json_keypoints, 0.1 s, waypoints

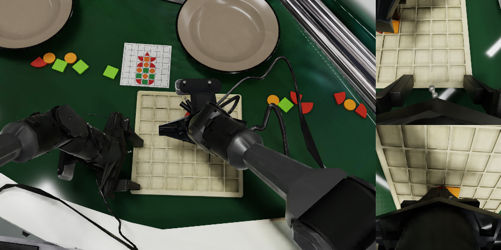R 319 -31 25, 32 2 -95, -16 99 -3, 0. L 229 89 21, 7 -51 -86, -100 -10 -3, 76. Camera -7 -1 865, 37 0 -93, 12 -99 5
{"right": {"points": [280.8, -33.7, 138.4, 320.3, -40.6, 24.9, 317.2, -20.9, 24.3]}, "left": {"points": [220.8, 149.7, 124.0, 181.4, 84.4, 19.6, 277.1, 93.6, 22.1]}}

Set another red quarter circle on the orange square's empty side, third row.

{"right": {"points": [276.3, -41.5, 160.0, 318.6, -46.7, 47.4, 315.6, -26.9, 47.2]}, "left": {"points": [214.6, 152.3, 111.6, 170.6, 89.2, 7.7, 266.5, 98.4, 6.2]}}
